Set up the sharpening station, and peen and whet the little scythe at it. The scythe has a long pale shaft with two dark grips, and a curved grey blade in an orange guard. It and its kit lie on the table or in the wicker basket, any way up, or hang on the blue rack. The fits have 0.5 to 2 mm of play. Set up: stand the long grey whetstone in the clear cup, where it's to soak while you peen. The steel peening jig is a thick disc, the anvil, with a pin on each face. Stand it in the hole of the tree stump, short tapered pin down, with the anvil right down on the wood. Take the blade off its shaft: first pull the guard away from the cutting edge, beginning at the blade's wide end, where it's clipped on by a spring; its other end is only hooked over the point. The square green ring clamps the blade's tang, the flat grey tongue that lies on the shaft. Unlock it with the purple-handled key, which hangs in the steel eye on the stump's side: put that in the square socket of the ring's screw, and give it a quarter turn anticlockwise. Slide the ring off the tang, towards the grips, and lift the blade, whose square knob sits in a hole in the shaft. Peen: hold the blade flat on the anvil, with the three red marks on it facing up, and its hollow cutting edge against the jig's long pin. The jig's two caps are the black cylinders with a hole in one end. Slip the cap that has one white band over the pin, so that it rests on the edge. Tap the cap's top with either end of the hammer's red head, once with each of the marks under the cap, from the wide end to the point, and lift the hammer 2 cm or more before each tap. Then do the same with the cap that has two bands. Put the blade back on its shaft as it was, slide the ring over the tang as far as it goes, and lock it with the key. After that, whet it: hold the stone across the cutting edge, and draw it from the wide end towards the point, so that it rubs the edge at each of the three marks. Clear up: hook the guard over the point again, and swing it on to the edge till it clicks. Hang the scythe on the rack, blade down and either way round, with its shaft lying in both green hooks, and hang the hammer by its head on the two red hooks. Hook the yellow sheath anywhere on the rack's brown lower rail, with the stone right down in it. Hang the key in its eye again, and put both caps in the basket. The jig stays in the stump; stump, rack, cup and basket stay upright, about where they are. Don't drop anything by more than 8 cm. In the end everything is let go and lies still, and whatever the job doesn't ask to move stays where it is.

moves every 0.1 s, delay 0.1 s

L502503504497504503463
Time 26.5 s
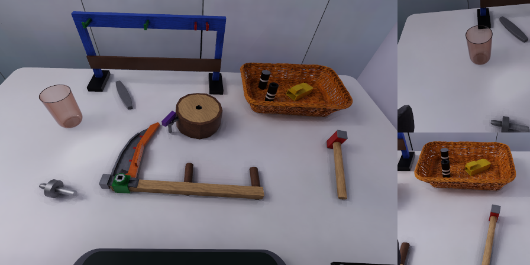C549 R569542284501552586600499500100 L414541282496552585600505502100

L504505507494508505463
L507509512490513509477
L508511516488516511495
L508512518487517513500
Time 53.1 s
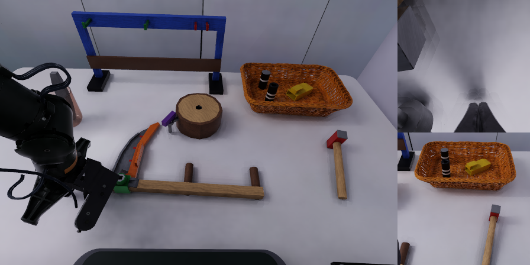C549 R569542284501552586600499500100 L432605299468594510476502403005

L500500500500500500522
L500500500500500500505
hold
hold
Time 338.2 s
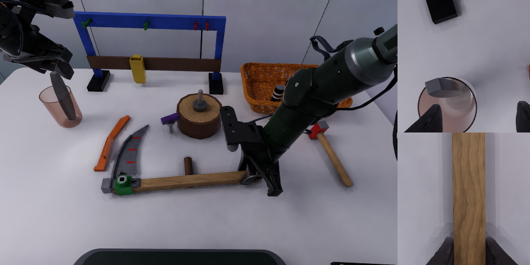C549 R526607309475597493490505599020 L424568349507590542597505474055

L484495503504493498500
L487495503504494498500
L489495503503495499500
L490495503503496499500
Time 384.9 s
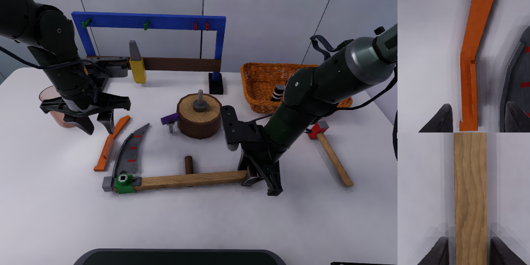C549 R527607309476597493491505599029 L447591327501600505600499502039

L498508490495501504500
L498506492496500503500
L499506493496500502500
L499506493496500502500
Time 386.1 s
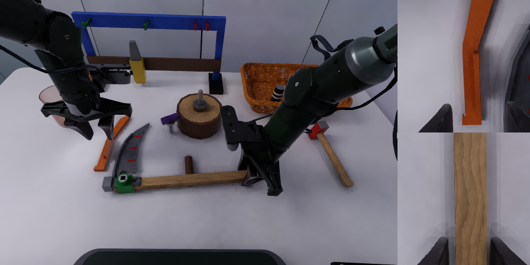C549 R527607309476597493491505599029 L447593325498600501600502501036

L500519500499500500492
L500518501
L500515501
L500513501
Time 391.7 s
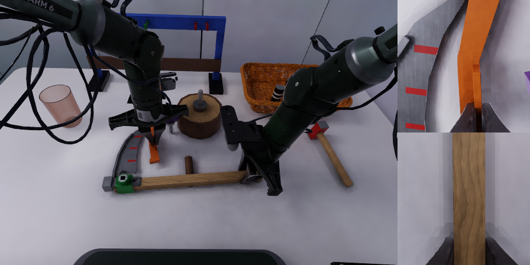C549 R527607309476597493491505599020 L476601328497600496596504527005

L507500499
L507500499
L506500499
L506499499
L505499499
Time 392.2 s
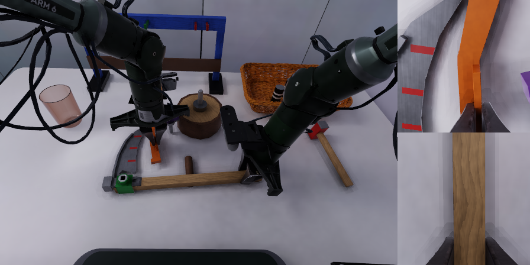C549 R527607309476597493491505599020 L476601328498600496596503528005

L503499499
hold
hold
hold
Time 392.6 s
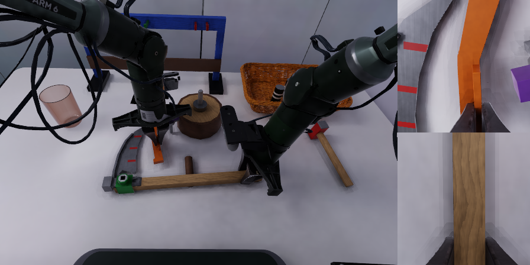C549 R527607309476597493491505599020 L477601328499600496596503528005

hold
L497504499
L494509498
L491508498
L487507496
L486504496
L487502496
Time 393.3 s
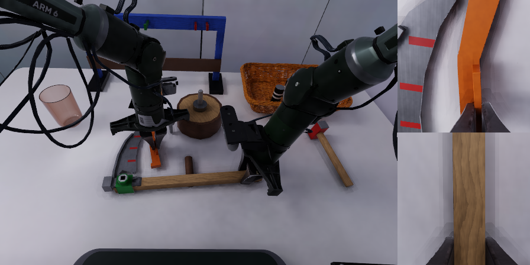C549 R527607309476597493491505599020 L476603326498600494596504528005

L489500492
L491499488
L493499491
L494499492
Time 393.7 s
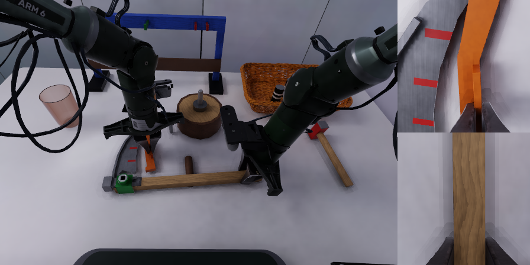C549 R527607309476597493491505599020 L473603324498600494596504528005

L496499491
L496499490
L497499490
L497499490
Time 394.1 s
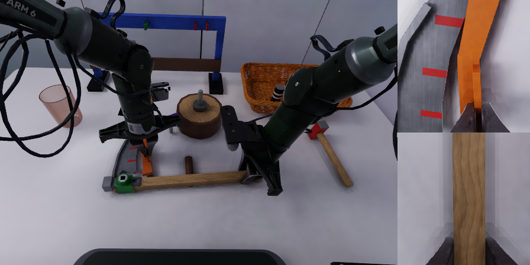C549 R527607309476597493491505599020 L472603321498600494596504528005

L497499490
L498499491
L498499494
L499499495
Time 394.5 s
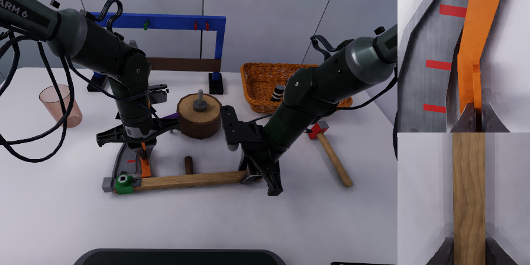C549 R527607309476597493490505599020 L471603319498600495596503529005

L499498496
L499499496
L499499496
L499499496
L499499497
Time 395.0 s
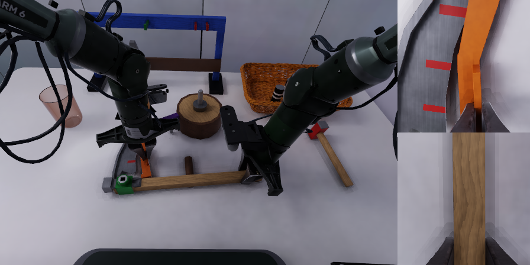C549 R527607309476597493490504599020 L471603319499600496596502529005

L499499497
L499500498
hold
hold
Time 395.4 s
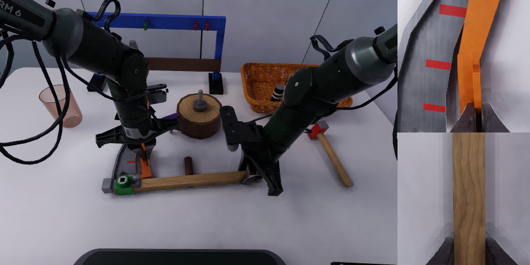C549 R527607309476597493490504599020 L471602319499600496596502528005

hold
L495501498500504500496
L492501497500507500496
L489501497500510500496
L487501498499511501496
L487501499499510501496
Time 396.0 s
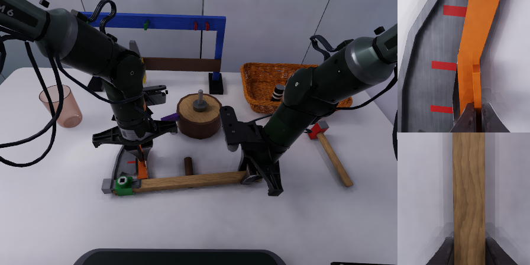C549 R527607309476597493489504599020 L470603318499600497598502522005

L487501500500509501496
L487500501500508500496
L487501502500506500496
L486501502500506500496
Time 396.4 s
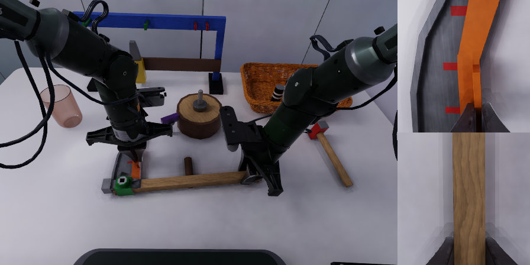C549 R527607309476597493489505599020 L467602317499600497599502513005

L486501502499505500496
L490501502500504500496
L491501501499503501496
L492501501
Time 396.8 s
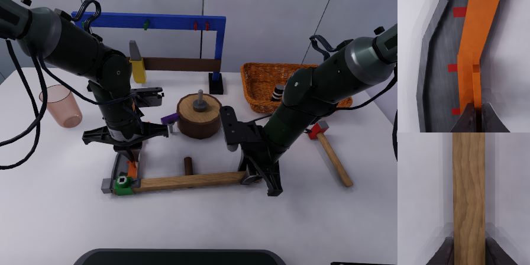C549 R526607309476597493490505599020 L465602317500600497599500510005

L492501501499503502496
L492501501499503502496
L494501501499502501496
L497501502
L500501502499501501496
L502501502
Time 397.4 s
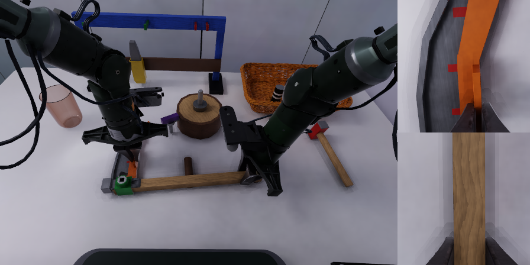C549 R526607309475597493490505599020 L465602318500600497599500510004

L501501502
L501502502
L500502503
L500502503
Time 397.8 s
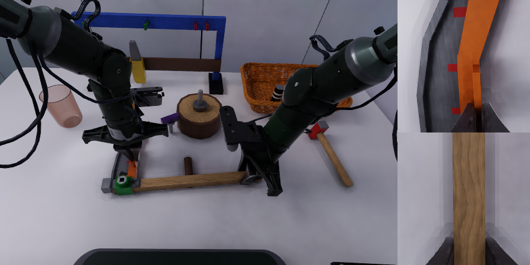C549 R526607309475597493490505599020 L465602318500600496599500510005

L500502503
L500502503
L500501502
L501501502
L501501502
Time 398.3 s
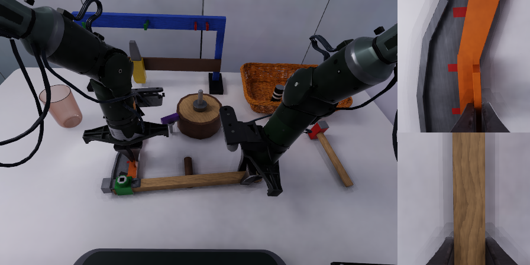C549 R526607309475597493490505599020 L465603318499600495600501510005

hold
hold
hold
L500500501501499500518
L500500501501499500518
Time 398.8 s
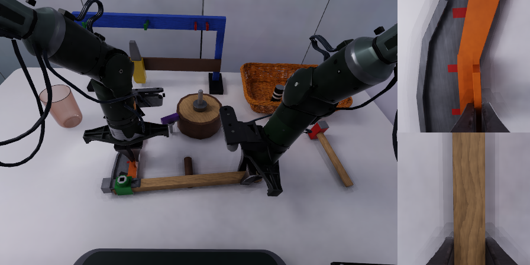C549 R526607309475597493490505599020 L465603318499600495600502510007

L500499501501499500513
hold
L502499500
L502500500
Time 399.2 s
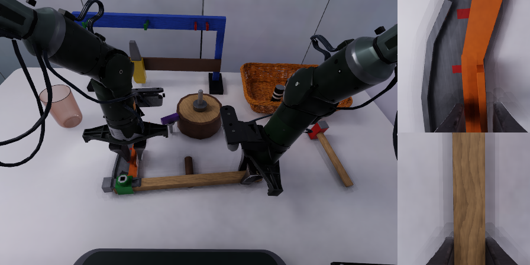C549 R527607309475597493491505599020 L465603318498600496600502508021

hold
hold
hold
hold
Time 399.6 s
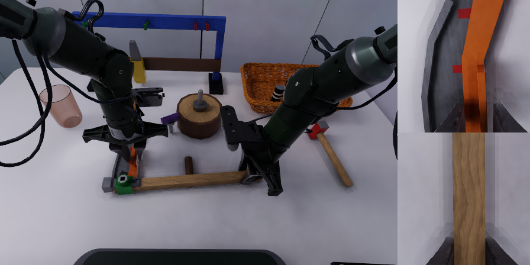C549 R527607309475597493491505599020 L465603318498600496600502509021

hold
R500500500500500500519 L500486499
R500500500500500500519 L500472498
R499500500500500500515 L501474499
L502481501
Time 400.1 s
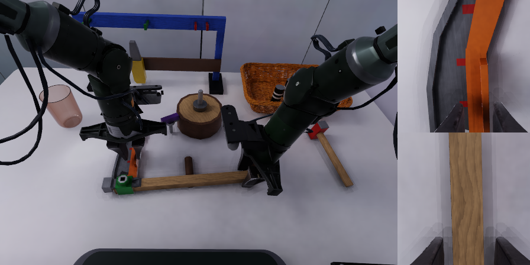C549 R527607310475597493493505600037 L464599318497600495599503510021

L503491502
L503494502
R503486500 L504494502
R507471501 L504494503
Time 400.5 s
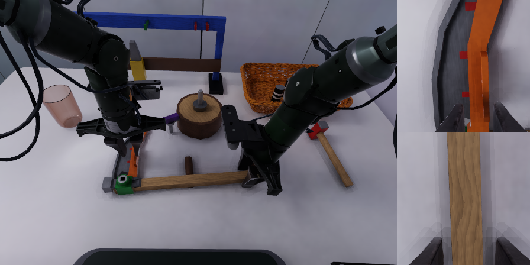C549 R527607310475597493493505600037 L464597318497600495599503510021

R506470500 L503495503
R512471503501505497512 L502497502
R517474506503511494512
R521481508505518491507
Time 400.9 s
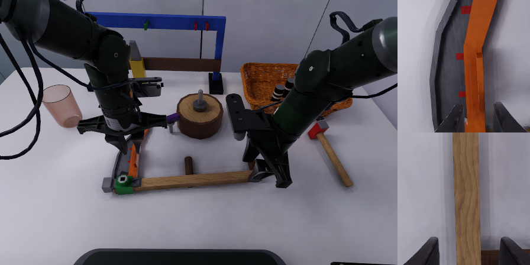C549 R529599310477597495494504600046 L465596318498600496600502510021

R522489510506521490500
R522496508507522489500
R521499508507522489500
R521498509508522489500
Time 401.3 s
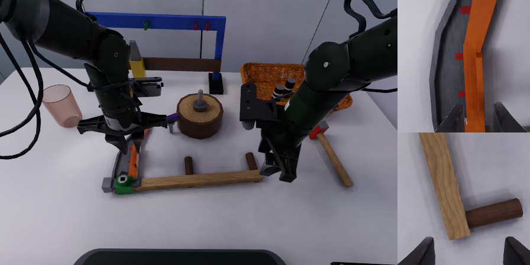C549 R537596313489599504517498599049 L465596318498600496600502510021

R521498510508522489500
R521497509508522489500
R521497509509522489500
R521497509509522489500
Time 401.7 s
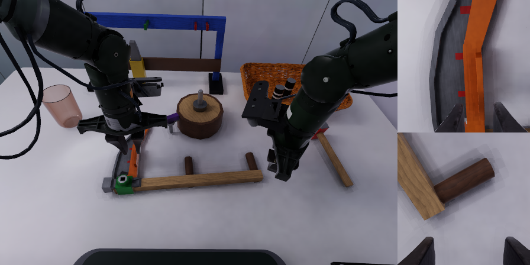C549 R544596315504599512539487591049 L465596318498600496600502510021

R522498508508522489500
R524498507507522488500
R526499506506523487500
R525500506506523487500
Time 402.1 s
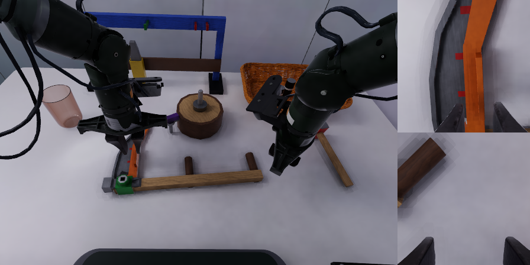C549 R550595318519596519558473577049 L465596318498600496600502510021

R524498508507523487500
R523498509508523487500
R523497509508523487500
R523497509508523487500
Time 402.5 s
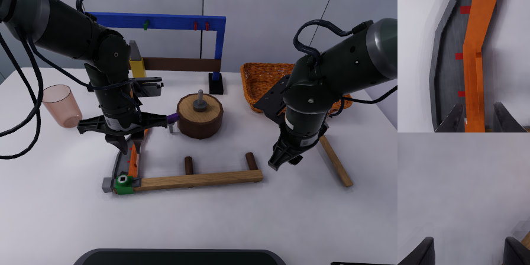C549 R558595320537591518570460559049 L465596318498600496600502510021

R524496509508522488500
R524496509508522487500
R524496509507522487500
R518496506505516490500
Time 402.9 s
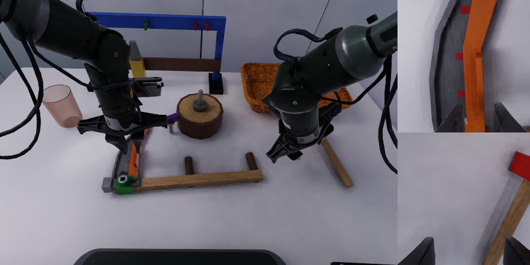C549 R564595322552584514576447538049 L465596318498600496600502510021

R517496506505515491500
R516496505505514491500
R516496506505514491500
R513495504504510493500
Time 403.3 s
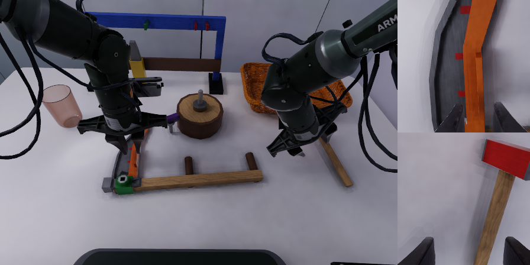C549 R568595324560579508576439523049 L465596318498600496600502510021

R512495504503509494500
R512495503503509494500
R513496504504510493500
R513496504504511493500
